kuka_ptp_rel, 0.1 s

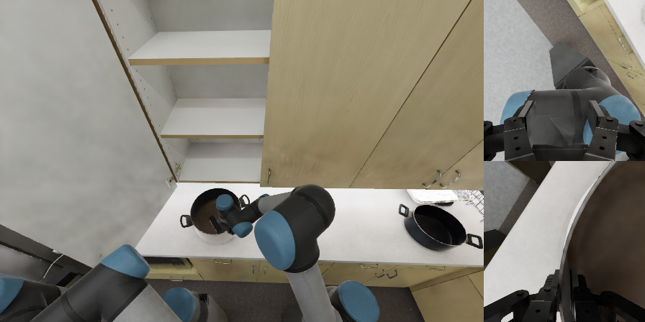R joints -144 -56 113 -146 -90 -87, 364 144 132, -1 0 -100, 84 54 -1, 8. L joints -131 -144 119 -62 -96 0, -17 435 517, 4 -11 -99, 75 -65 10, 50. Camera -83 62 1161, 68 0 -73, -3 -100 -2

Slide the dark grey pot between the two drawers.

R: PTP_REL {A1 -0.08, A2 -0.42, A3 0.14, A4 0.28, A5 0.00, A6 -0.07}
R: GRIP(0.0)
L: GRIP(50.0)
